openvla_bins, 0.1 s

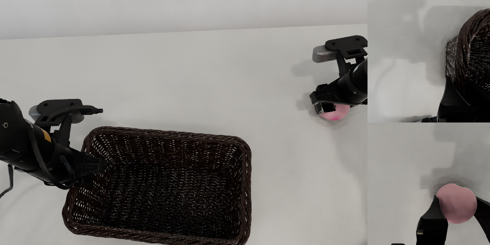R 310 -37 660, 1 32 95, 98 -19 5, 55. L -173 95 547, 23 43 87, 97 -2 -25, 13. Camera 592, -5 -51 -86

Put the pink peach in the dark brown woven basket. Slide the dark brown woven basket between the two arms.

128 128 128 129 128 127 35 128 128 128 128 128 128 0
